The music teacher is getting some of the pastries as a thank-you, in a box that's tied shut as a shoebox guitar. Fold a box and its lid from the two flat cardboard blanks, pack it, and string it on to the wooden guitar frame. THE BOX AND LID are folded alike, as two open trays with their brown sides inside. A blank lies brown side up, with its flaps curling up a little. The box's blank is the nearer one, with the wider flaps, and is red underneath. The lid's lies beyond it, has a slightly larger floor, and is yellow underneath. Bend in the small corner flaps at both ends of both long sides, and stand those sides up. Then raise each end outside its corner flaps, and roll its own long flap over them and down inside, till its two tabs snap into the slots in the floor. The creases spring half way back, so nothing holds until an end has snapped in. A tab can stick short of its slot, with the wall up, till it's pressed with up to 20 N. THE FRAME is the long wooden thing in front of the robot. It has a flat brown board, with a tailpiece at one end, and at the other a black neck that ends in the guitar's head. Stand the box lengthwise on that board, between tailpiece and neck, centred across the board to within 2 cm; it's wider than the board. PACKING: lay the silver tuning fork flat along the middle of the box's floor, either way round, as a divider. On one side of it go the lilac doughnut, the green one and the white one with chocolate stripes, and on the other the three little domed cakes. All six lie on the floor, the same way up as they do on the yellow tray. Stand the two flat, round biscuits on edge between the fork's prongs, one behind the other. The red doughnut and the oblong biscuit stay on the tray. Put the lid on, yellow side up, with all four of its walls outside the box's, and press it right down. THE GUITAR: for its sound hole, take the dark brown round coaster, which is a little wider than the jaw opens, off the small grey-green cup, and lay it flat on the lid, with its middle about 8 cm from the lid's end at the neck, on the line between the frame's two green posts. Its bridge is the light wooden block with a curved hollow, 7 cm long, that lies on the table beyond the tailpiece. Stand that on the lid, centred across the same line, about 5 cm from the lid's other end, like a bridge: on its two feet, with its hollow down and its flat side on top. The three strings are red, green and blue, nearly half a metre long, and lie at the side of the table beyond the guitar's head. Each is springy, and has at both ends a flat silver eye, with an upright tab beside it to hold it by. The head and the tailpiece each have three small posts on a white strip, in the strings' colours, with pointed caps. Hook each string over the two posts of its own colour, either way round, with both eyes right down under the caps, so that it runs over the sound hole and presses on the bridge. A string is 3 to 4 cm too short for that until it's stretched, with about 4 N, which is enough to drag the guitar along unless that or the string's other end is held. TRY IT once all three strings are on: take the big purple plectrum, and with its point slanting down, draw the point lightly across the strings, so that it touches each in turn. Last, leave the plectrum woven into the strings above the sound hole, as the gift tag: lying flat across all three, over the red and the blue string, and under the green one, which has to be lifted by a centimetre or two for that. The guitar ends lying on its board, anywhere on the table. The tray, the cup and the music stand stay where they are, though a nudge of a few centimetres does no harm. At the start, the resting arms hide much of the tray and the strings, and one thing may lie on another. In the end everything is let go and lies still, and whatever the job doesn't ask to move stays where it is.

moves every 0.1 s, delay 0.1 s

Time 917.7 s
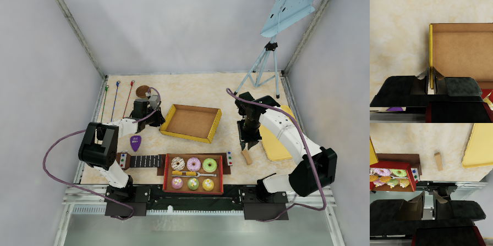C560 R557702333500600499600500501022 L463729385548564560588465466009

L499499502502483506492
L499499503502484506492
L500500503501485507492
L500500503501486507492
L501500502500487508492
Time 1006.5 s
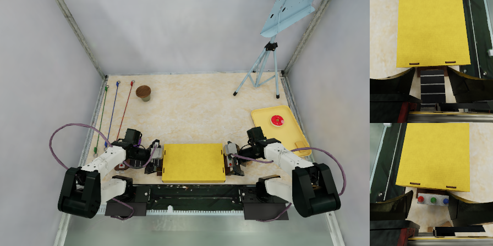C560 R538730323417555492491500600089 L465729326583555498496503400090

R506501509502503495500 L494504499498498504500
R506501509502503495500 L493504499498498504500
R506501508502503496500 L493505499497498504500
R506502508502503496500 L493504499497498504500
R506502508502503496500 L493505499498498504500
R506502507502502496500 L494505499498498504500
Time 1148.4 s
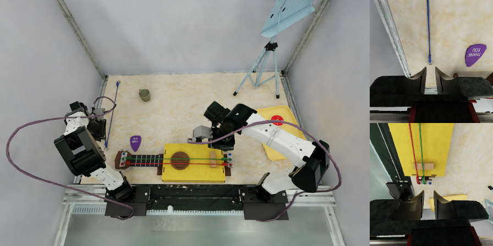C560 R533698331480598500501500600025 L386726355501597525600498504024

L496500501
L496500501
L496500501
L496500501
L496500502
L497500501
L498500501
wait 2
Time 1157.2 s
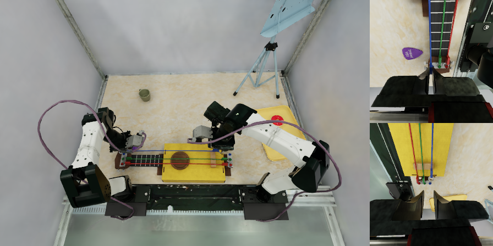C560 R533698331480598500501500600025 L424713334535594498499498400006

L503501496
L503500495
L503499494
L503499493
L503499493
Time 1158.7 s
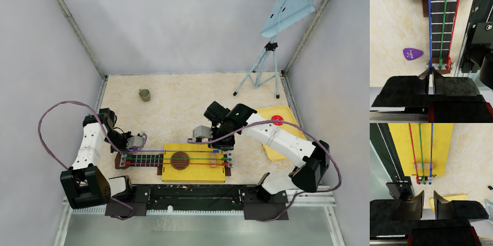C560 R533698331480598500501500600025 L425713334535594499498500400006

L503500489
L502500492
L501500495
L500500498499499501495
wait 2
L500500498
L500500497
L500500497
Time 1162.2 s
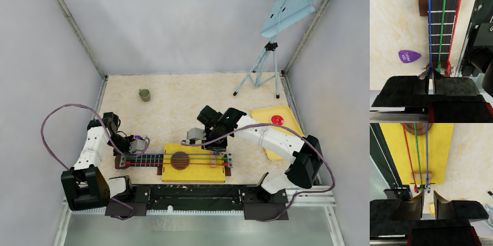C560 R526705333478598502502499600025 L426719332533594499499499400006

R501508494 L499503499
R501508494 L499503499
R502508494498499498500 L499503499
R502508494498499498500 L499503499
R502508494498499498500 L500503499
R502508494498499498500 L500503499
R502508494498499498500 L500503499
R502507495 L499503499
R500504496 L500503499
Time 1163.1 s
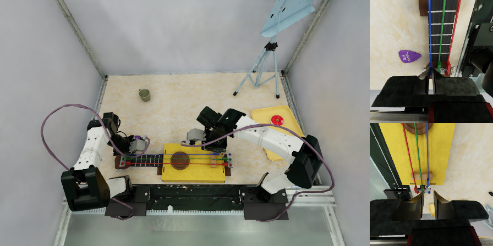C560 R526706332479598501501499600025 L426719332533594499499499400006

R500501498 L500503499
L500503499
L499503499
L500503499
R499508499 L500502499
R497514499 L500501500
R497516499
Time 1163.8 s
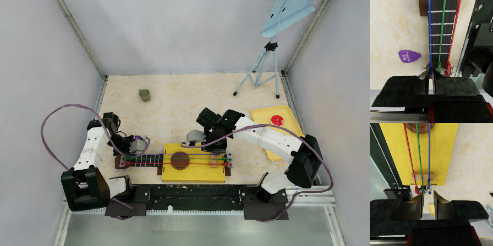C560 R526708331480598500501500600025 L426719332533594499499499400006

R496514501
R496512502
R497511502
R497507502
R497506502
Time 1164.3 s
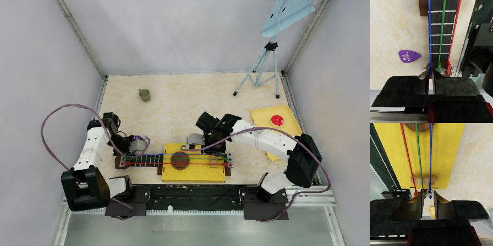C560 R526713331480598499501501600025 L426719332533594499499499400006

R497507502
R499509501
R499509501
R499506501
R498502502
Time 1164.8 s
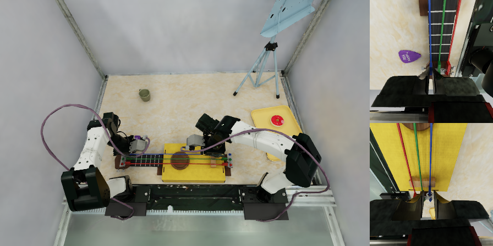C560 R526716331480598500501501600025 L426719332533594499499499400006

hold
hold
hold
R500500501500500500488
R500500501500500500488
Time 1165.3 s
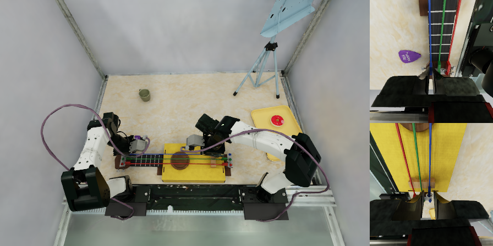C560 R526716331480598500501500600024 L426719332533594499499499400006

R500500500500500500491
hold
hold
hold
R500500501500500500486
R500500500500500500486
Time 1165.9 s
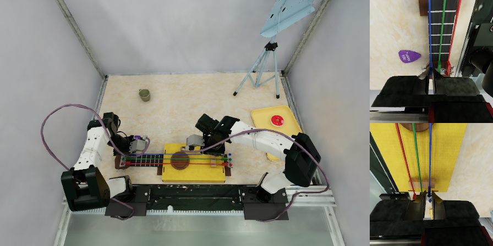C560 R526717331480598500501500600011 L426719332533594499499499400006

R500500500500500500493
R500500500500500500494
R500500499500500500495
R500500499500500500495
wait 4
R501496499
R503491499499500501495 L499501500
R507491499499500503495 L498501500
R512491499499499505495 L497501500
R516490500500499506495 L497501500
R519492499500499507495 L497500500
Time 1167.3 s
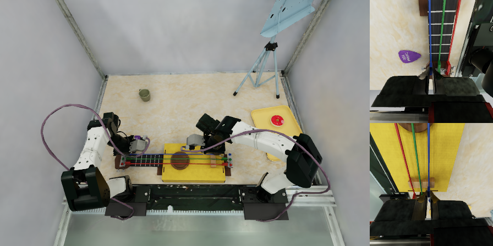C560 R526716331477597501502499600006 L426719332533594499499499400006

R521494499500499506495 L496500500
R522496499499499505495 L495501500
R522496499499498504495 L494500500
R523496499499498504495 L494501500
R524497498499499503494 L494501500
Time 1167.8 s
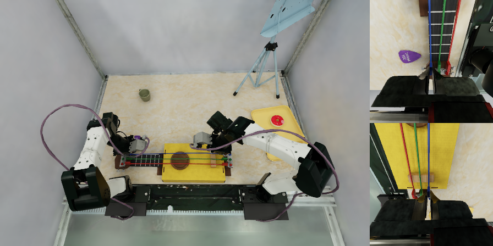C560 R530714331467594501501499600006 L426719332534594499499499400006

R524498497499499502494 L494501500
R522498497 L494501500
R518499497 L494501500
R516499497 L494501500
R516500496499500497495 L496501500
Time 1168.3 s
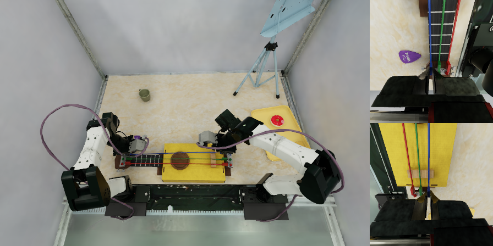C560 R533713332461592501501499600006 L426719332535594499499499400006

R516500496499500497495 L499501500
R513500496499500497495
R510499497499500496495
R510499497499500496495 L497501500
R511499497499500496495 L497501500
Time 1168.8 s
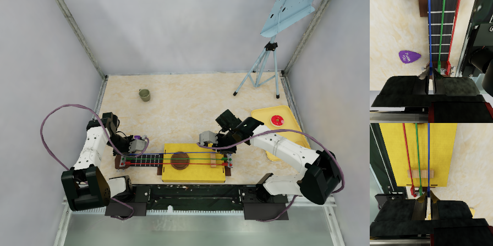C560 R533713332461592501500499600006 L426719332535594499498499400006

R512499498499501496495 L497501500
R512499498499501496495 L498501500
R511499497499501496495 L497501500
R511499497499500496495 L497501500
R511499497499500496495 L497501500
R512499498499501496495 L498501500
R512499498499501496495 L497501500
R512499498499501496495 L497501500
R511499497499501496495 L497501500
R511499497499500496495 L498501500
R511499497499500496495 L498501500
R515499497499501495495 L497501500
R518499497499501494495 L497501500
R518499497499501493495 L497501500
R518499496499501493495 L497501500
R517499496499501493495 L497501500
R514499496499500495495 L497501500
R511499497499500496495 L498501500
R511500497499500496495 L498501500
R511500497499500496495 L497501500
R512499498499501496495 L497501500
R512500498499501496495 L497501500
R512500497499501496495 L497501500
R511499497499500496495 L497501500
R512500497499501496495 L497501500
R512500497499501496495 L498501500
R512500497499501496495 L497501500
R512500497499501496495 L497501500
R512500497499501496495 L497501500
R512500498499501496495 L498501500
R511500497499500496495 L498501500
R511500497499500496495 L497501500
R514499496499500495495 L497501500
R517499495499500493495 L497501500
R518499495499500493495 L497501500
R517499495499500493495 L497501500
R515498496499500494495 L497501500
R511499497499500496495 L497501500
R507499498499500497495 L497501500
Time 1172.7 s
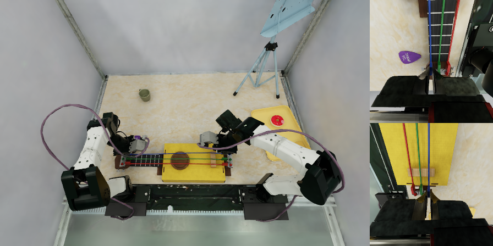C560 R534714331462593501501500600006 L426719332535594499498499400006

R506499499499500498495 L497501500
R506499499 L497501500
R506499499 L497501500
R506499499 L497501500
R506499499 L497501500
R506499498 L497501500
R505499498 L497501500
R505499498 L497501500
R504499498 L497501500
R504499498 L497501500
R504499498 L497501500
R504499499 L497501500
R504499498 L497501500
R504499498 L497501500
R504499498 L497501500
R504499499 L497501500
R504499499 L497501500
R503499499 L497501500
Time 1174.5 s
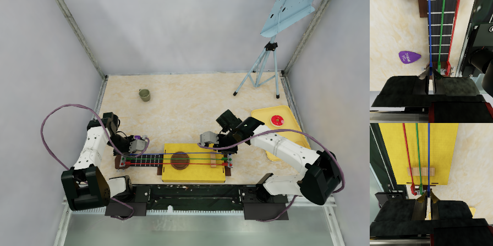C560 R535714331463593500501500600006 L426719332535594499498499400006

R503499498 L497501500
R503499498 L497501500
R503499499 L497501500
R503499499 L497501500
R503499499 L497501500
R503499499 L497501500
R502499499 L497501500
R502499499 L497501500
R502498499 L497501500
R502499499 L497501500
R501499499 L497501500
R501499499 L497501500
R501499499 L497501500
R501499499 L497501500
R501499499 L497501500
R501499499 L497501500
L497501500
L497501500
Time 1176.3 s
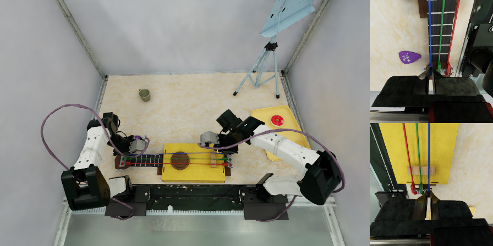C560 R535713331464593500501500600006 L426719332535594498498499400006

L497501500
L497501500
L497501500
L497501500
R500503500 L497501500
R500505500500500501495 L497501500
R500508500500500502495 L497501500
R500511500500500503495 L497501500
R499514500500500504495 L497501500
R499515499500500504495 L498501500
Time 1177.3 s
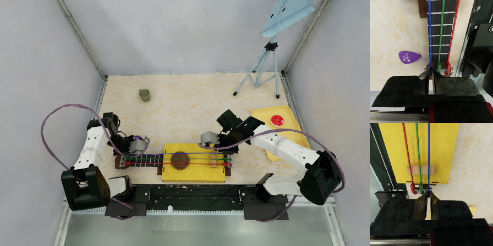C560 R536714331464593500501500600006 L426719332535594498498499400006

R498514499500500505495 L498501500
R498514500500500505495 L498500501
R498512499500500504495 L498501500
R498511498500500503495 L498500500
R498508498 L498500500
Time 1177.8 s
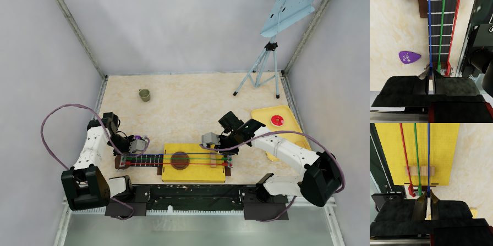C560 R536717331461592501501499600006 L426719332535594498498499400006

R498507498 L498501500
R499507498 L498501500
R499507498 L498501500
R499507498 L498500501
R499506498 L498500500
R499506498 L498501500
R499505499 L498501500
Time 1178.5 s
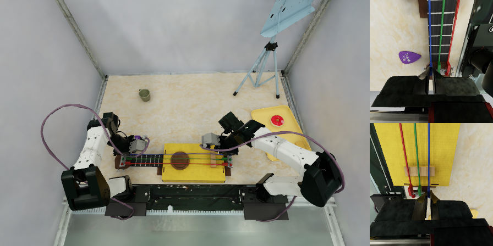C560 R536718331461592501501499600006 L426719332535594498498499400006

R498504499 L498500500
R498504499 L498500501
R499504499 L498500501
R499504499 L498501500
R499504499 L498500501
R499504499 L498500501
R499504499 L498500501
R499503500 L498501500
R499503500 L498500501
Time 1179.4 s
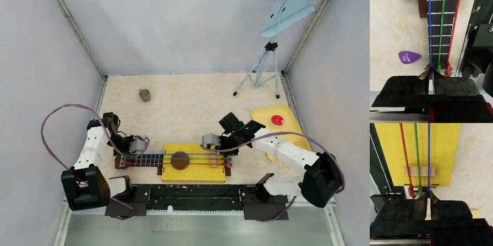C560 R536718331460592501501499600006 L426719332535594498498499400006

R499504500 L498500501
R499504500 L498500501
R496503500 L501500501
R494502500 L504500500
R493502500 L506500500
R491501500 L507500500
R489501501 L507500500
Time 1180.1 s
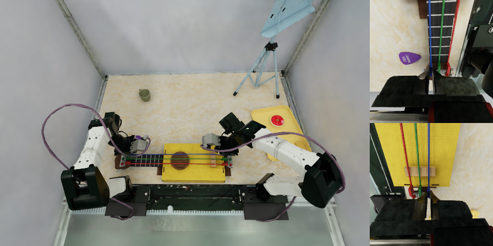C560 R536718331459591501501499600006 L427719333534594498498499400006

R488500501 L507500500
R489500502 L507499500
R489500502 L507499499
R489500502 L507499499501499497495
R490500502 L507498499502499497495
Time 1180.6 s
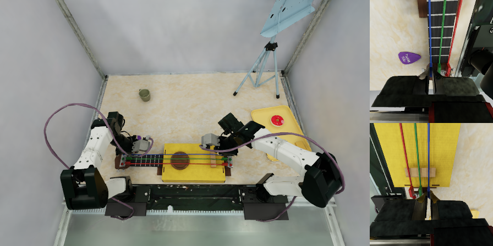C560 R535718331460592502502499600006 L427719333530595497498498400006

R490500502 L507498499501499497495
R490500502 L507498499501499496495
R490500502 L506498499501499496495
R490500502 L507498499501499496495
R490500502 L507498499501499496495
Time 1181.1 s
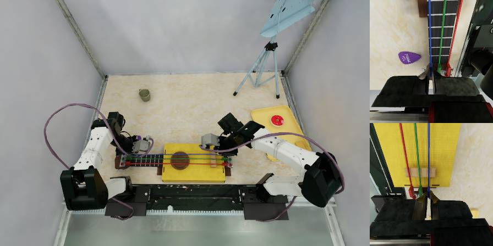C560 R535718331461592502502499600006 L427719333530595498498498400006

R492501501 L507498499501500496495
R492501501499500502514 L507498499501499496514
R492501501 L507498499501499496500
R492501501 L507498499501500496500
R491497503502499504491 L506495501502500496491
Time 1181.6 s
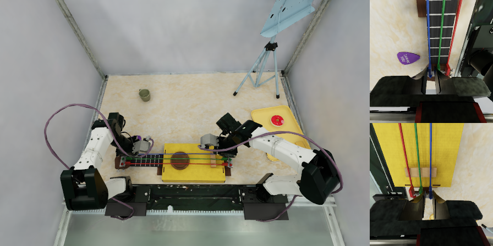C560 R536719330464593499502502600018 L428720332530595497498498400018

R489495503503499505490 L506495502502500496491
R490495504503499505493 L507495502502500496493
R490495502502499506500 L507495501502500496500
R490495502501499506500 L507495500501500496500
R490495502501499506500 L507495500501500496500
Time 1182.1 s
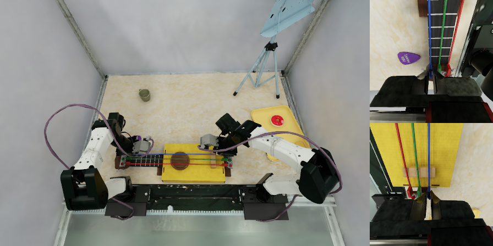C560 R536719331465594500502501600009 L427720332530595498499498400009

R490495502501499506507 L507494500501500496508
R490495502501499506507 L507494500501500496508
R490495502501499506506 L507494500501500496506
R490495502502499505500 L507495500501500496500
R492495503502500505500 L507495500501500496500
R493496504503500504500 L507494500501500496500
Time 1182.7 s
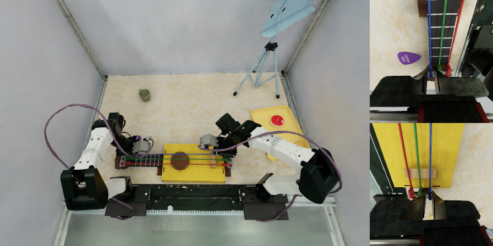C560 R535719330463593499501502600015 L427720332530595498499498400016

R495496504502500503500 L507494500501500496500
R495497504502500502500 L507495500501500496500
R496497503502500502500 L507494500501500496500
R496497503502500502500 L507494500501500496500
R496497503502500502500 L507494500501500496500
R496497504502500502500 L507494500501500496500
R496497503502500502500 L507494500501500496500
R496497503 L506495501501500496500
R496497503 L506495502502500496500
R497497503 L505495502502500497500
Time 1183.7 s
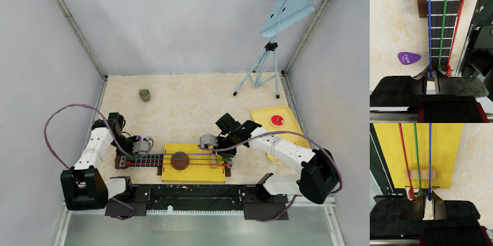C560 R534719330462592499502502600015 L428720332531595498499498400016

R497497503 L505495501502500497500
R497497503 L504495501
R497497503 L504495502
R497497503 L504495501
R497497503 L504495501
R497498502 L504495501
R498499502 L504495501
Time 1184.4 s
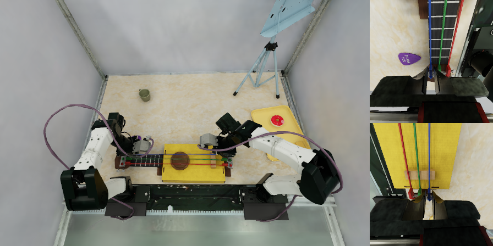C560 R534719331461592500502501600015 L428720332531595498499499400016

L504496501
L503496501
L502497502
L501497502
L501498502
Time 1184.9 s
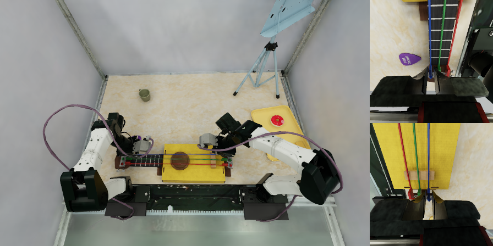C560 R533718331460592500502500600015 L429720332533594499499499400016

L501498502
L501498502
L501498502
L501498502
L501498502
L500498502
L500498502
L500498502
R500490500 L500487502
R500481500 L500477502
R501472499 L499469504500499501500
R503468498 L499468504500497501500
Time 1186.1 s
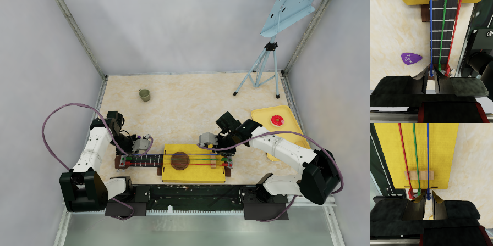C560 R533716332460591501502500600015 L429716334533594500499501400016

R518472490499500500505 L498479504497491501508
R532476483498499500505 L498489505495485502508
R537483481 L498497505494484502506
R529490486498499498500 L496500511494480503506
R517498489497498497500 L494501517495476504505
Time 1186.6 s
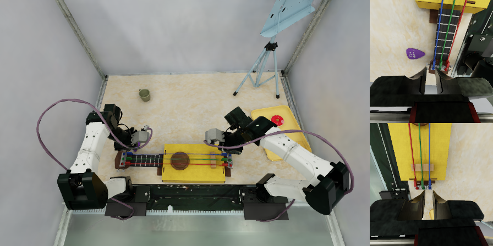C560 R537706330456590504503497600020 L429708336533594502508500400023

R508503492496497497500 L492500523496473505509
R506503495497498498500 L491501528497471506506
R505502497498498498500 L490501530498471506509
R505502498498499498500 L490501531498470507505
R505502498 L489501530498470507508
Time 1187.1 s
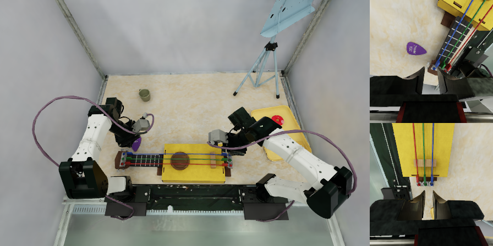C560 R540705328457590502502498600020 L429708342530595504540492409036

R505502498 L489501530498470507506
R504502498 L489501530499470507509
R504502498 L489501531499470507506
R504502499 L489502530499469507508
R503502499 L490503530499469508505
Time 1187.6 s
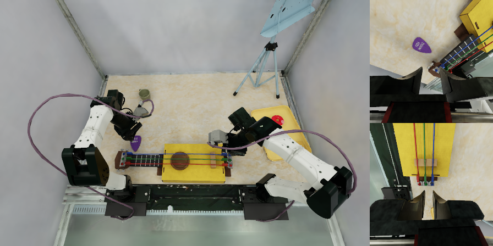C560 R541705328458591502502499600020 L427708350524597508568489428048

R503502499 L490506527498469508509
R503502499 L490508525498470508506
R503502500 L490511523499470508509
R503502499 L491512522499470508505
R503502499 L491515520500469508509
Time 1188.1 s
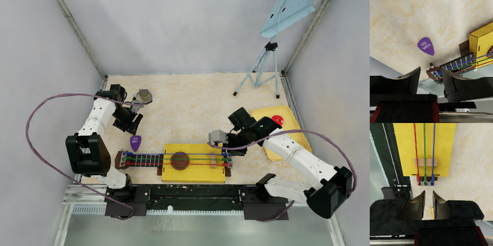C560 R541705328458591502501499600020 L426710356516598508589489456060

R503502499 L492517520500469508505
R503502499 L492519518500471508509
R502502499 L493519515500474507505
R502502499 L493519513500478507500
R503502499 L493515510501484506500
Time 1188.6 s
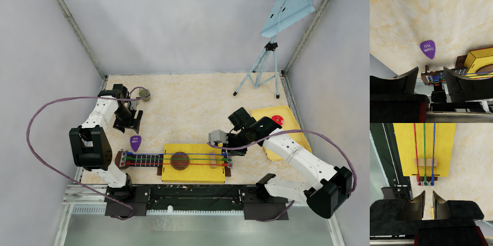C560 R541705328458591502501499600020 L425715360509599507599492487071

R503502499 L493515508501487506505
R503502499 L493516506500488506505
R503502499 L493518504499487506500
R503502499 L493520504498486506500
R503502499 L493519503498488506500
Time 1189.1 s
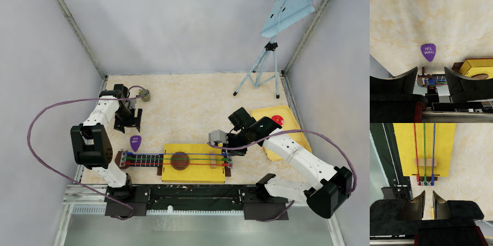C560 R541705328458591502501499600020 L425718362506599508600494503075

R503502499 L493516504499491506500
R503502499 L493513503499495506500
R503502499 L493511502500497506500
R503502499 L493510502500498505500
R503502499 L493510502500499505500
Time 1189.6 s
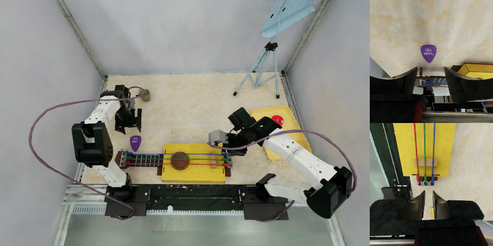C560 R541705328458591502501499600020 L425720362504600507599495511075

R502502499 L493510502500499505500
L493510502500499505500
L493510501500499505500
L493510501500499505500
L493510501499499505500
L493509501500499505500
L493509502500499505500
L493509501500499505500
L493509501500500505500
L493509501500500505500
L492509501500500505500
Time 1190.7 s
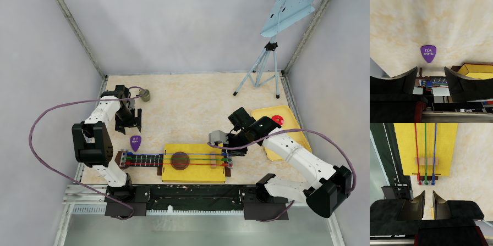C560 R541705327459591500501500600020 L425720362504600507599495512075

L492509501500500505500
L492509502500500505500
L493509501500500505500
L492522503500500505506
L492534504500501505506
L492534504499501505505
L492535506500502505500
L492530508502502505500
L492528508503502505500
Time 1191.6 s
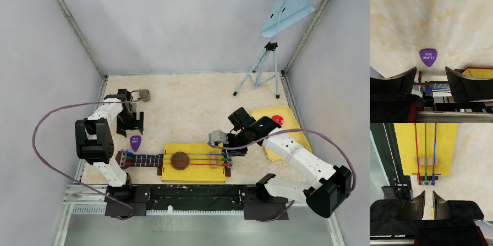C560 R541705327459591500501500600020 L425728362504600505599495512081

L492526506502502505500
L492524505502502505500
L492522504501502505500
L492517503501502505500
L492517503501502505500
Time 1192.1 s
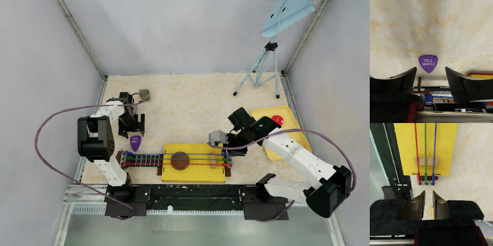C560 R541705327459591500501500600020 L425734363504600506599495512081

L492517502501502505500
L492519501500502505500
L492519500500502505500
L492516500500502505500
L492513500500502505500
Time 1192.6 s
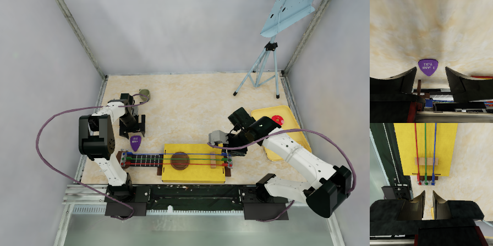C560 R541705327459591500501500600020 L425737364504600507599495511081

L492511500500502505500
L492510500500502505500
L492510500500501505500
L492510500500501505500
L492510499500501505500
L492510499500502505500
L492510499500501505500
L492510499500501505500
L492510499500501505500
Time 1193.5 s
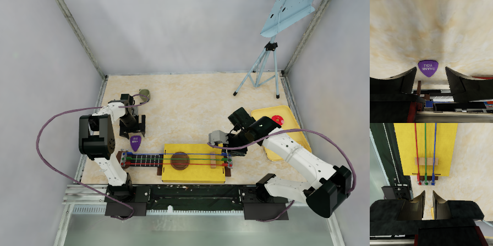C560 R541705327459591500501500600020 L425737364504600507599495511081

L492509499499501505500
L492509499499501505500
L492509499499501505500
L492509499499501505500
L492509499500501505500
L493508499500502505500
L495505499500501504500
L496503500
L497503500
